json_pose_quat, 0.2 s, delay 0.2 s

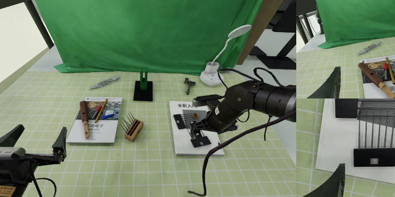R 248 -186 85, 8 4 -100, 23 -97 -2, 100. L 183 315 182, 99 8 -8, 6 -98 -18, 100. Camera 13 38 515, 67 -2 -74, 1 -100 4
{"right": {"position": [0.248, -0.186, 0.085], "rotation": [0.015, -0.993, -0.114, -0.041], "gripper": 0.100}, "left": {"position": [0.183, 0.315, 0.182], "rotation": [0.090, -0.734, 0.038, -0.672], "gripper": 0.100}}

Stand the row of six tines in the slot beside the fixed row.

{"right": {"position": [0.250, -0.185, 0.057], "rotation": [0.010, -0.992, -0.122, -0.034], "gripper": 0.086}}
